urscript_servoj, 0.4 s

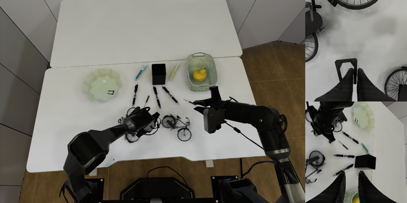R joints 9 68 -69 37 62 -111, 267 -142 344, 43 62 -65, 75 15 64, 14. L joints -47 113 -71 6 44 -98, 280 35 49, 13 -7 -99, 72 -67 15, 3. Camera 3 14 960, 42 0 -91, -1 -100 -1
servoj([0.1541, 1.1913, -1.2066, 0.6441, 1.0811, -1.9358]) # right
rq_move(219) # right
servoj([-0.8175, 1.9705, -1.2308, 0.1039, 0.7644, -1.7073]) # left
rq_move(248) # left

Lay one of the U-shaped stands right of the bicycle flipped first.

rq_move(216) # right
servoj([-0.8151, 2.0225, -1.1961, 0.1114, 0.6979, -1.7244]) # left
rq_move(255) # left
